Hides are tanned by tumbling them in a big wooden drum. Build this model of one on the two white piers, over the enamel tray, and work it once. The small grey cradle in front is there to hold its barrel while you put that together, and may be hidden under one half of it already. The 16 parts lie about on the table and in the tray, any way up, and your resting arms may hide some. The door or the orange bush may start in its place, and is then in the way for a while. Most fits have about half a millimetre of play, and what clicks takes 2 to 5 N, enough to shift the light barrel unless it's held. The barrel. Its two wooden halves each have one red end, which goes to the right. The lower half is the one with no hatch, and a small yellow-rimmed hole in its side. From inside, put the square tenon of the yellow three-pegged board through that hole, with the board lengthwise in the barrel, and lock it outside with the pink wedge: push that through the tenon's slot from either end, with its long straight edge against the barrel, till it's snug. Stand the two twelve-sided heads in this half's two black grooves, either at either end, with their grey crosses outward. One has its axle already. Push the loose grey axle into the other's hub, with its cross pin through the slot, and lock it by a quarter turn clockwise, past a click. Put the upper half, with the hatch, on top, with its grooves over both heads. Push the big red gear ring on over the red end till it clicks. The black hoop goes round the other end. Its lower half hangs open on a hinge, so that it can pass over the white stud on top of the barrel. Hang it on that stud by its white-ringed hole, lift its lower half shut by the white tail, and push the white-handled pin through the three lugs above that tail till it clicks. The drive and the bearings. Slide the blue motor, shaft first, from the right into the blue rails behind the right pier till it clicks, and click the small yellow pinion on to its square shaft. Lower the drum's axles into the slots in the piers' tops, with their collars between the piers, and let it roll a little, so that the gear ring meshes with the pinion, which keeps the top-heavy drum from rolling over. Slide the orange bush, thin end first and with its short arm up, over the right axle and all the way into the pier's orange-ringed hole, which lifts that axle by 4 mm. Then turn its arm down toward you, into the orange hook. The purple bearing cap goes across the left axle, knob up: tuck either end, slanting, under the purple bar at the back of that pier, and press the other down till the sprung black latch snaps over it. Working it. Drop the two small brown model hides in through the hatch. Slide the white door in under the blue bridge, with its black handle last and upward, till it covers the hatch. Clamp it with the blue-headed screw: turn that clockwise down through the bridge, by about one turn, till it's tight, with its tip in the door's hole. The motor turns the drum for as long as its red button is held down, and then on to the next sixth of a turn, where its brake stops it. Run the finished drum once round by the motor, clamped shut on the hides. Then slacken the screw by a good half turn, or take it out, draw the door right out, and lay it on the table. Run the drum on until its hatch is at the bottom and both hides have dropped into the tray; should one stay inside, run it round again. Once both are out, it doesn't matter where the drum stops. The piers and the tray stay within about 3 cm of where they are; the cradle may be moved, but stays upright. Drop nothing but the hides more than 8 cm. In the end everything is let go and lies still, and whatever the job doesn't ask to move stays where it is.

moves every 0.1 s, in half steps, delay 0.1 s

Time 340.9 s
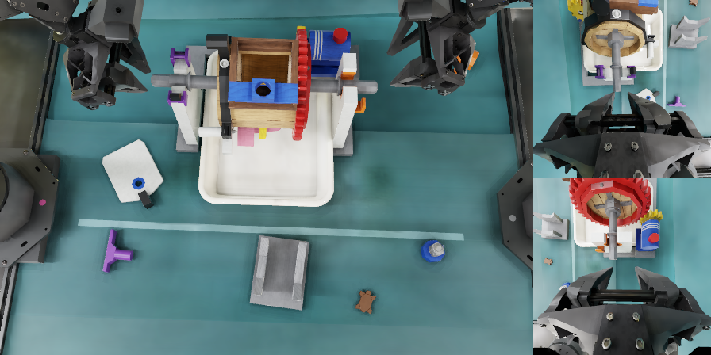C573 R554660345450586499504503600050 L460656337549587498496500400027

R622572569491522513500 L521426409504508502500
R627570563491524516500 L514416396506508501500
R631566552497528519500 L500414388507504499500
R634564542500532521500 L490420389508502498500
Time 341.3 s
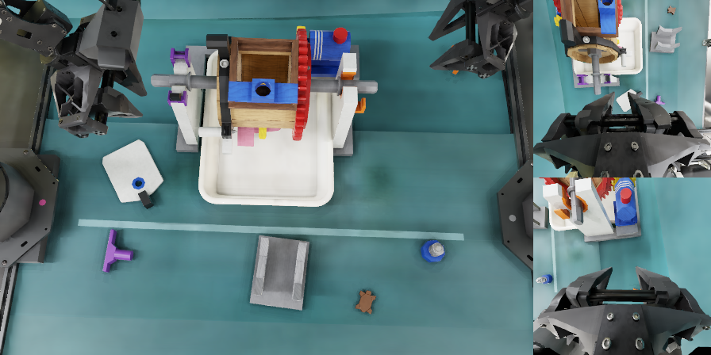C573 R575670358443582504514504599051 L462645320546588496494499400027

R639560529506536522500 L479446393507500492500
R641556521509540521500 L474474394505498487500
R608560516509538516500 L468492400501498482500
R569566511507532516500 L464502405500500479500
